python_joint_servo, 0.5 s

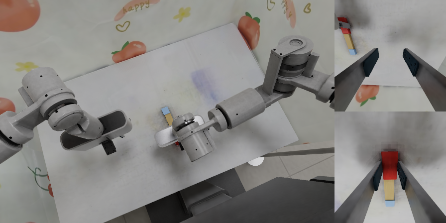R joints -26 112 -1 -72 -115 -91 94, 289 -1 18, -1 0 -100, -1 100 0, 29. L joints -6 76 5 -90 85 -86 -75, 355 202 164, 0 -1 -100, -1 100 -1, 50. Camera 216 73 833, 22 -9 -97, -39 -92 0
right.servo_j([-0.457, 1.955, -0.022, -1.260, -2.015, -1.580, 1.643])
right.gripper.move(0.029)
left.servo_j([-0.099, 1.320, 0.082, -1.563, 1.475, -1.509, -1.317])
left.gripper.move(0.050)

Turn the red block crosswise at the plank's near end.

right.servo_j([-0.452, 1.908, -0.019, -1.356, -2.012, -1.603, 1.686])
right.gripper.move(0.020)
left.gripper.move(0.049)
